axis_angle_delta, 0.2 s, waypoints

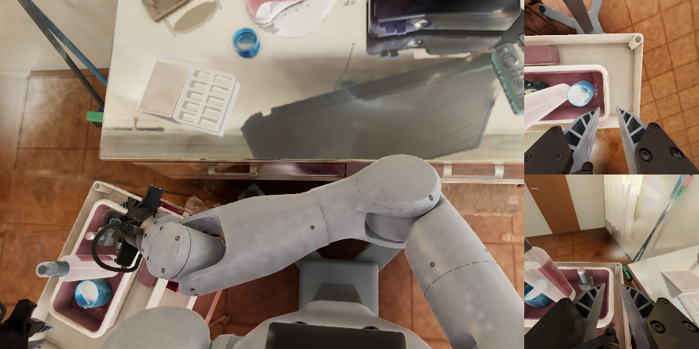R 200 401 167, 29 77 -56, 94 -35 0, 22. L -23 527 166, 0 0 -100, -93 36 0, 24. Camera 146 -3 877, 18 19 -97, 5 -98 -18

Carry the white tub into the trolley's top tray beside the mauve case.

done
